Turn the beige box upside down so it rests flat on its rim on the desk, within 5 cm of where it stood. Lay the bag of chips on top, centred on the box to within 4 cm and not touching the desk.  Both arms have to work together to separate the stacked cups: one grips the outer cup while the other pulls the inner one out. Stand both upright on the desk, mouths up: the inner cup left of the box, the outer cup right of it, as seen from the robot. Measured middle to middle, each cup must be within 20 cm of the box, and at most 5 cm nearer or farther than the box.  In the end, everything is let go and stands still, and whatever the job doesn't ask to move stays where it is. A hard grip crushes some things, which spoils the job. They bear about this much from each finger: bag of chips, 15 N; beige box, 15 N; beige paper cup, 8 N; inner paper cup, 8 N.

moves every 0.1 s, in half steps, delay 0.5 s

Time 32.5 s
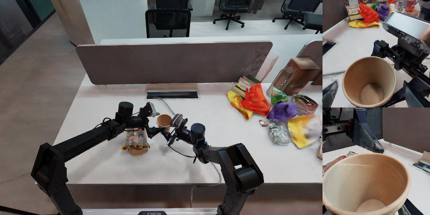C550 R495673368417511555555502583068 L495663366588536530532499405087

hold
hold
L501502502498500501495
L501502502498500501495
L500502500498500501495
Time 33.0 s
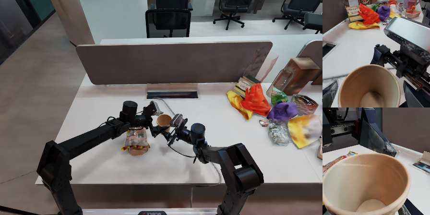C550 R495673368417511555555502583068 L498663367588536530532499405087

L499504498498500501495
L500502500500500500495
L500502500500500500495
hold
hold
hold
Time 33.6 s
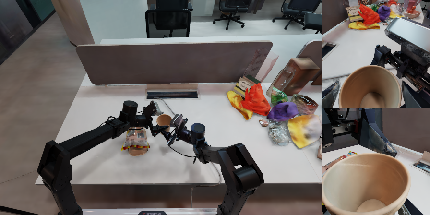C550 R495673368417511554555502583068 L498662367588536530533499405082

hold
L500492500
L500484500
R500512500 L500468500
R500524500 L498454501
R500534500 L498436499
R500538500 L498424499
R500534500 L499420496
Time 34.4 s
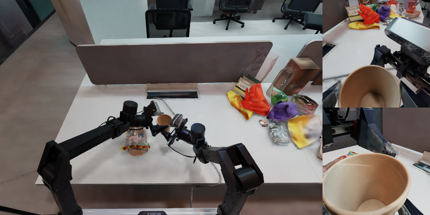C550 R495673368417511555555502583068 L498662367588536530533499405078

R501532498 L499422496
R501520498 L498452494
R499510498 L497478497
L497496497
R500504500 L498494499
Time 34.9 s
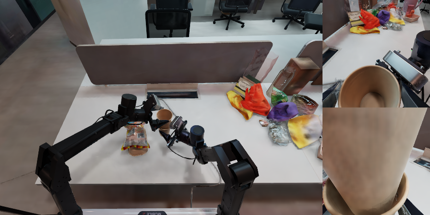C550 R495679368417512554555503583068 L499651368588536530533499405078

R502504499 L498492499
R502506499 L498492499
R500504500 L500492500
L500494500
L500494500
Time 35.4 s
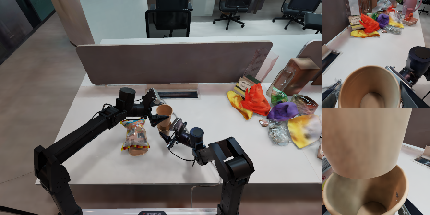C550 R495681368417511554555502584068 L499644368588537530532499405078

L499498498
hold
hold
hold
hold
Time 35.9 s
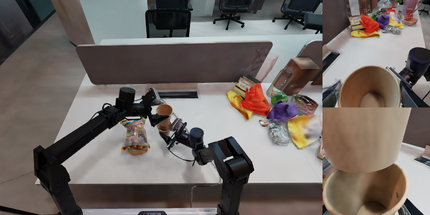C550 R495682368417511554555502584068 L499643368588536530533499405078

R500518500 L454502500500496500500
R500536500 L409502499500490500500
R499548498 L380498501500488500500
R500544500 L382494498502490499500
R500538500 L386500493502492499500
R500534500 L386504493500492500500
